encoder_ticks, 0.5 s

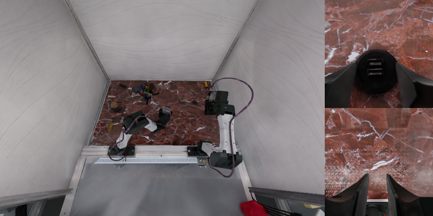R joints -9 60 69 -64 -5 -7, 233 -330 229, 57 0 -82, 0 -100 1, 25. L joints -61 121 50 50 -43 -13, 330 -46 33, 93 -25 -26, -26 -96 -3, 56. Camera -178 4 964, 51 -1 -86, 0 -100 1
1950,2735,2835,1317,1995,1968,25,1355,3425,2618,2615,1556,1895,56

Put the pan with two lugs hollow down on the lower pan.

1950,2735,2835,1317,1995,1968,26,1363,3427,2629,2614,1559,1891,56
